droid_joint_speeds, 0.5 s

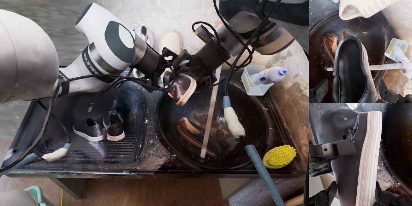R joints 17 -15 -15 -130 36 105 -4, 434 -85 234, -13 62 -77, -16 -78 -60, 69. L joints -53 -9 29 -133 -49 139 -20, 486 -69 202, 12 -66 -74, 46 -62 63, 89. Camera -2 7 707, 61 -2 -79, -1 -100 2

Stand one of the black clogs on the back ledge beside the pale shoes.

[0.00, 0.00, 0.00, 0.00, 0.00, 0.00, 0.01, 0.69, 0.02, 0.01, -0.01, 0.01, -0.01, -0.01, 0.02, 0.71]
